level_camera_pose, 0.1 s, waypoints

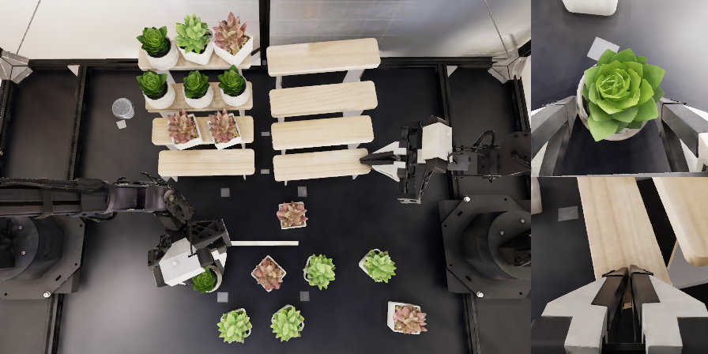R 205 646 171, -86 49 11, 13 1 99, 0. L -118 687 -57, 28 70 -65, -91 -1 -41, 52. Camera 713, 0 98 21, 100 0 0
R551661293414549511513501599000 L471672236528570435409499459052

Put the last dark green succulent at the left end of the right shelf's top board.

R552663292415551510513501599000 L472657239536571439414499449029
